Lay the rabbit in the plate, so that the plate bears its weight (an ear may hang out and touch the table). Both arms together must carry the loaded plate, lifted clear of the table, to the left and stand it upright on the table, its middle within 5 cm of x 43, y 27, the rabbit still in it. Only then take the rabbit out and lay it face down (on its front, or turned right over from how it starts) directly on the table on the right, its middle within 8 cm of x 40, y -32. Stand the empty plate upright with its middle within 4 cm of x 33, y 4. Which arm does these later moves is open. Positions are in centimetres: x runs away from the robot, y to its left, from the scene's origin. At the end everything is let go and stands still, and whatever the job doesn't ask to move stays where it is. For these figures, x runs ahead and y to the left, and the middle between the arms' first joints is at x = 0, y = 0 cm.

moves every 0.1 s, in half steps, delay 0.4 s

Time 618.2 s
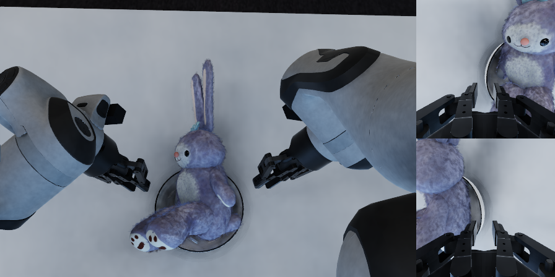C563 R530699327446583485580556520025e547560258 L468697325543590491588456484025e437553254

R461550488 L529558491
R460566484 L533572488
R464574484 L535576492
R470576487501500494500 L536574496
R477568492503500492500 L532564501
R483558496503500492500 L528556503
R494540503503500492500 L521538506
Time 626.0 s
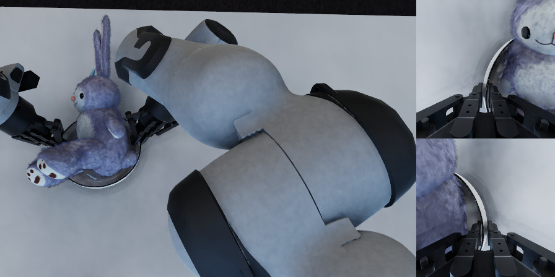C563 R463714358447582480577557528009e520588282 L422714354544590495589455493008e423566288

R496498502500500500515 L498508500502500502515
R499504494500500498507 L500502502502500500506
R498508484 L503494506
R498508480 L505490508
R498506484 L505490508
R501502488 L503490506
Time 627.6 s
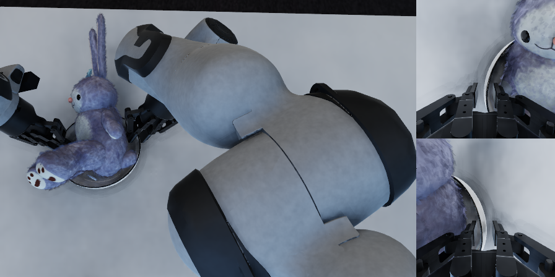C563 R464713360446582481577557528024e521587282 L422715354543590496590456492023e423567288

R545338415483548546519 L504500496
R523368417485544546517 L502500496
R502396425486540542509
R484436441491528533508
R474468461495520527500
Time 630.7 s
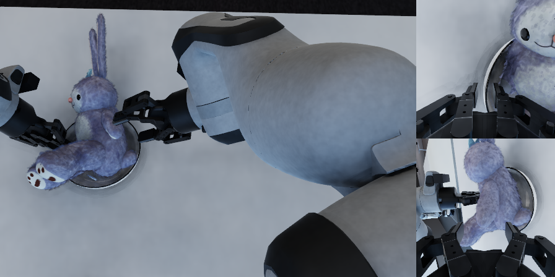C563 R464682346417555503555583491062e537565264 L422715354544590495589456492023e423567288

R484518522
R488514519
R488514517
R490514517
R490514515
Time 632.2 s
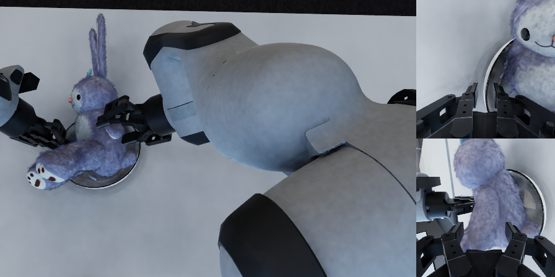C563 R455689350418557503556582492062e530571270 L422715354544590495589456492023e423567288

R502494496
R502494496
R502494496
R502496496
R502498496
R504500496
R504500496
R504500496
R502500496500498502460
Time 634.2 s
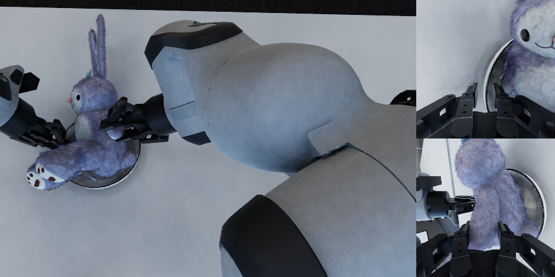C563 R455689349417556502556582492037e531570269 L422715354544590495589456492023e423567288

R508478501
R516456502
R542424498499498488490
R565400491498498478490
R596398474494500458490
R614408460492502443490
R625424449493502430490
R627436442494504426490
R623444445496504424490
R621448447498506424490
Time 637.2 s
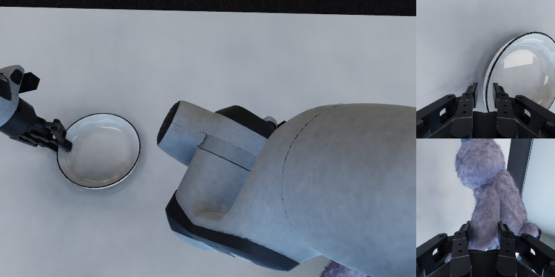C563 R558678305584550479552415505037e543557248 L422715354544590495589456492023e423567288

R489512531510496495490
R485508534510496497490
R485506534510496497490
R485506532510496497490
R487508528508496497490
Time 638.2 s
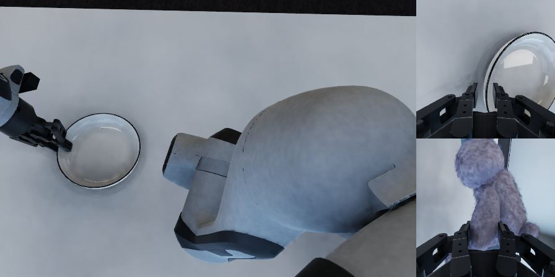C563 R563685305591538482539408504037e537562258 L422715354544590495589456492023e423567288

R502496498
R502496498
R502496498
R502496498
R500496498
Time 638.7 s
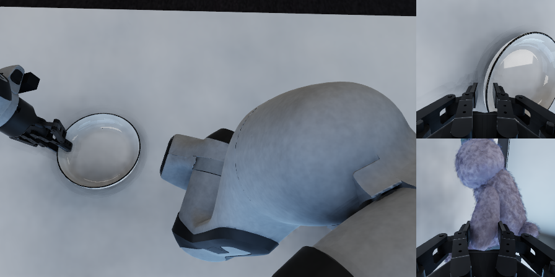C563 R562687306591537482538408503037e536563260 L422715354544590495589456492023e423567288

R500496498
R500496498
R500496498
R500496500
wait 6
R500516498498502504490
R500530498497504508490
R498538498497504510490
R498546498497504510490
R496542498497504508490
R494538499499504506490
R494532499499504506490
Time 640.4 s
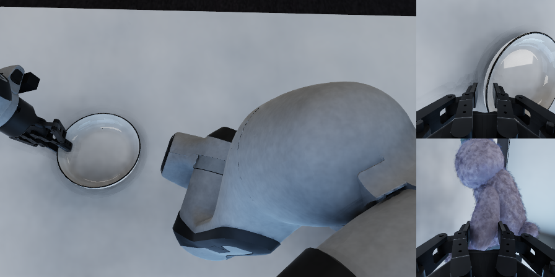C563 R562686307591538482539408503037e537563259 L422715354544590495589456492023e423567288

R492528499499502506490
R492526501499504506490
R492526501499504506490
R494522499
R496516500
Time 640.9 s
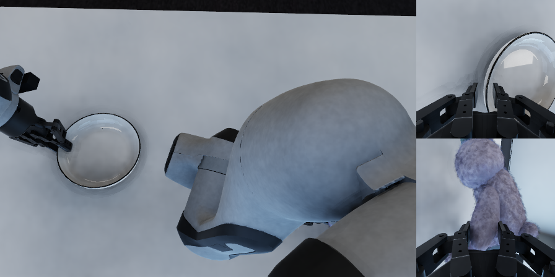C563 R563689306590539481540409503037e537563261 L422715354544590495589456492023e423567288

R496508502
R496504504
R498504502
hold
hold
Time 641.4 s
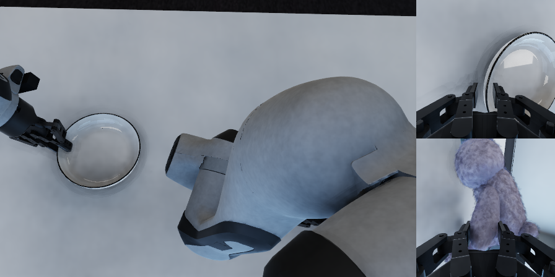C563 R562691306589541480543410503037e536564262 L422715354544590495589456492023e423567288

hold
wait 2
R500500500500498500528 L500500500500500500476
R500500502500498500528 L500500500500500500476
R500500502500498500528 L500500500500500500480
R500498502500498500522 L500500500500500500489
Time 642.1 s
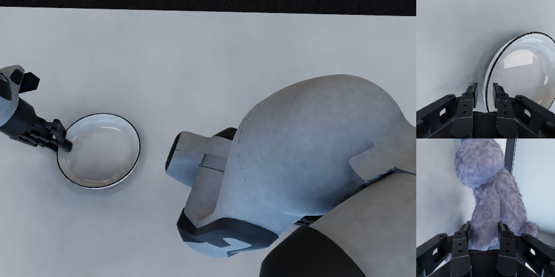C563 R562692306589541479543410503037e536564262 L422715354544590495589456492023e423567288

R500496502500498498513 L500502498500500502492
R500496502502498498505 L500502498500500502492
R500496502 L500502498500500502492
R500496502
R500496502
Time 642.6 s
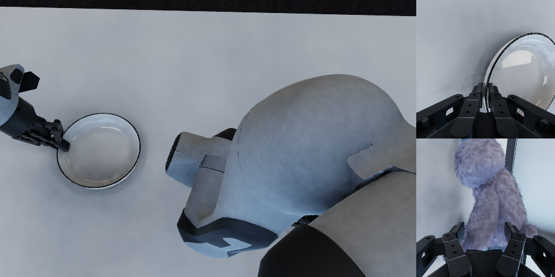C563 R562692306589542479543410503060e536565263 L422715354544590495589456492008e423567288

R502496502
R502496502
R502496502
R502496500
R482488504 L502482498
R464478506 L504460498
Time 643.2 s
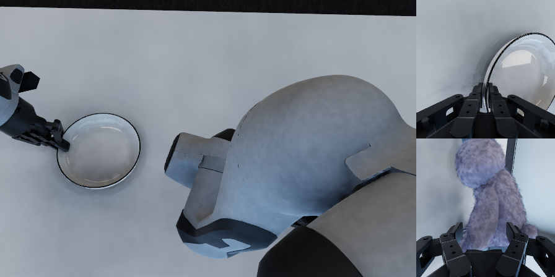C563 R562692306589542480543410503065e536565263 L422715354544590495589456492008e423567288

R441460512503502506500 L521440488500504500492
R425444514503504514500 L536422482500508500492
R439430511506506534500 L571426466502512498492
R460420504507506550500 L600436453501518494492
R490408499511506567507 L628452438499522494492
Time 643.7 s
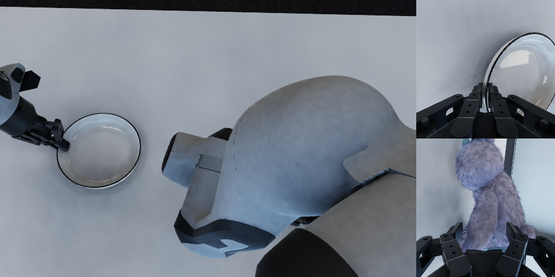C563 R560691308589541482543410503065e536564261 L422714354543590494590457492008e424566287

R510406495515506581507 L641466431499526494492
R525406489518504591509 L647474428499526494492
R529406485520504594500 L644476432502526496492
R526408481522502596506 L640478437504524496492
R520410482524500596500 L637478441506524495492
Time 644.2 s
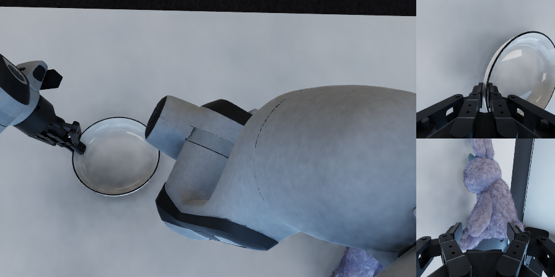C563 R551681313578560483560420497069e542558250 L436707348541591490589458482008e429561279

R512416485526500590506 L625480449506520495492
R509420487525500586500 L614482456504518496492
R503434488522500574500 L587496469504512496492
R499446492521498562500 L564512481504508496492
R495458494517498550500 L538526494503502494492
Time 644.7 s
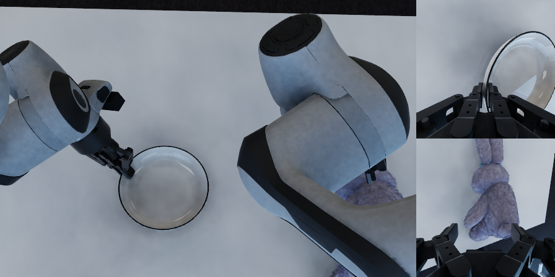C563 R558663315535593488592463487079e563553219 L463706334538590480584457466008e436558273

R491466495514498541500 L520540502501498494492
R489480495511498529500 L511540509501498494492
R487488495508498519500 L509536511501500494492
R485496496507498511500 L512528515501500492492
R486498497505498510500 L516522518503500492492
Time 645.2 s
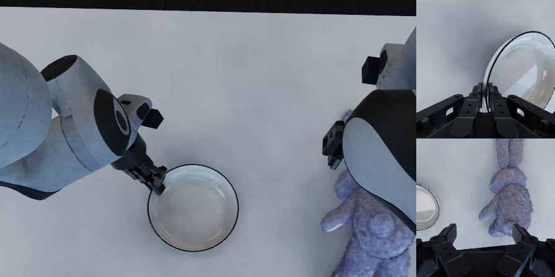C563 R561652314499600497599501484082e575558201 L476708327536591478581458459008e440558271

R486500497505498508500 L516516518503500492492
R486498497505498508500 L514512517503500494492
R490498499505500506500 L514510517503500494492
R494498499 L512510517503500494492
L512510517
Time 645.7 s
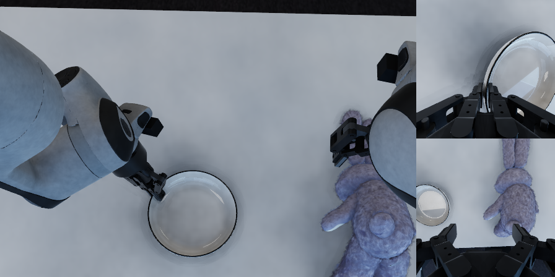C563 R561650314489599500598511484082e577560197 L476714326536591478581458459008e441560277

L512510517
R504500498 L510508515
R504500500 L505506514
L501504510
L499504506
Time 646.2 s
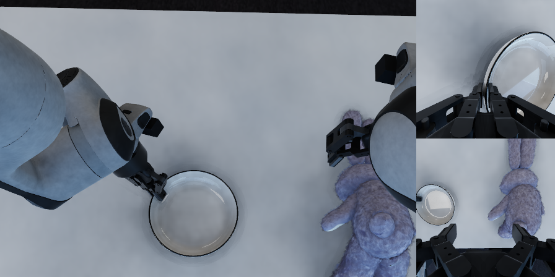C563 R559650314486599501598514485082e578561196 L476714326537590478580457459008e441561278

L498504504
L496504504
L496504504
L496504504
L496504504
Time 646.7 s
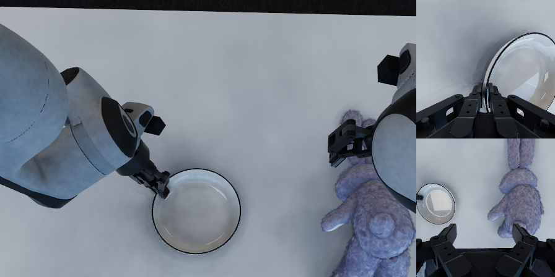C563 R560650313486599502598514485082e577561196 L478715328539590479580456459008e441561279

L496504504500500502520
L496504504500500502520
L496504502500500502519
L498502498498500500511
L498498496
L498494496
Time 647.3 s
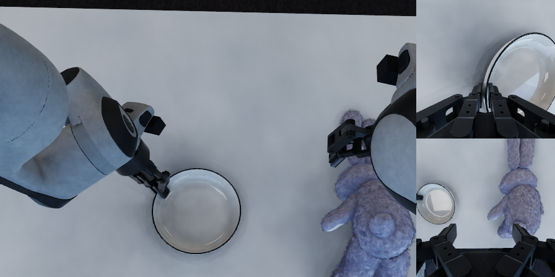C563 R560650314486599502598514485082e577561196 L478715328539590479580456459013e441561279

L498494496
L498494496
L498494496
L498494496
L498494496
L498494496
L490474501
L483456506
L471422511500500500510
L463396516500498500510
L459374514500498500530
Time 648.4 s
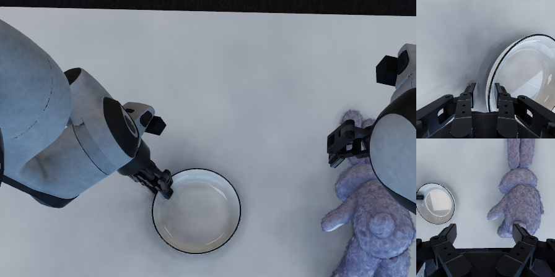C563 R560650313486599502598514485082e577561196 L478716329538590479580456459028e441562280

L459364512500496500524
L464374506500496500538
L472388501500496500529
L482416498498498502528
L487440495498498502520
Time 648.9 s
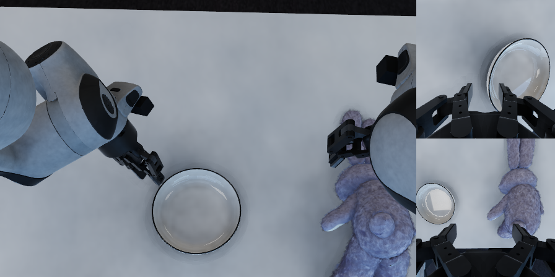C563 R560650314486599502598514485082e577561196 L472702333539590479579456458044e438557270

L496466496498498502512
L500484496
L502494496
L502498496
L502498496
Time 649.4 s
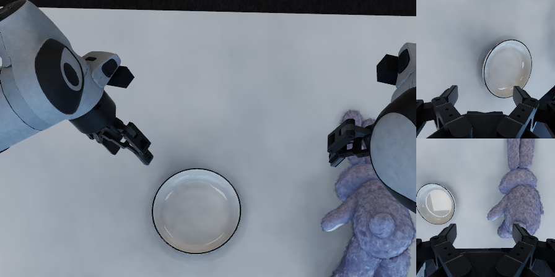C563 R560650314486599502598514485082e577561196 L467684334539590480580456458083e435553255

L502498498
L502498498
hold
hold
hold
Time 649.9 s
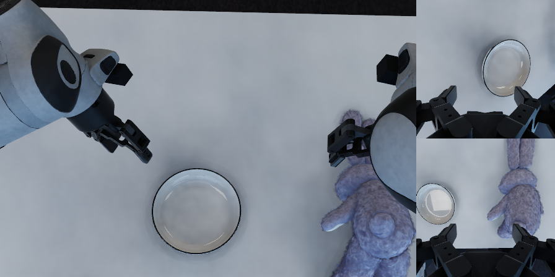C563 R560650314486599502598514485082e577561196 L467683334538590480580457458085e435553253

hold
hold
hold
hold
hold
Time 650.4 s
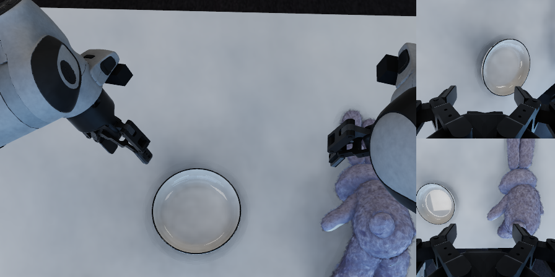C563 R560650314486599502598514485082e577561196 L467683334538590479580456459085e435553253

hold
hold
hold
hold
hold
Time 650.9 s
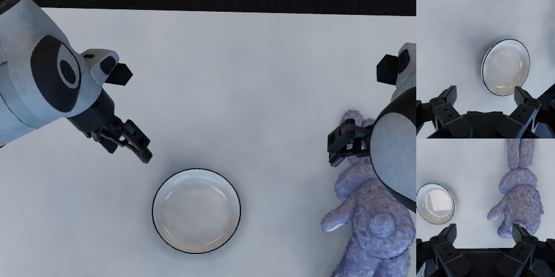C563 R560650314486599502598514485082e577561196 L467683334538590479580456459085e435553253

hold
hold
hold
hold
hold
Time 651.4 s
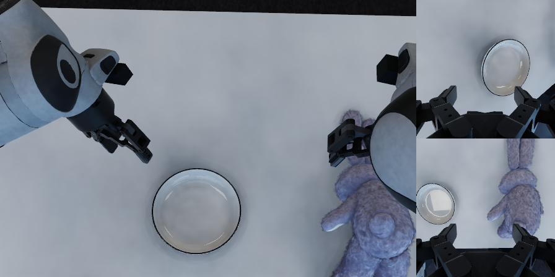C563 R560650314486599502598514485082e577561196 L467683334538590479580456459085e435553253

done
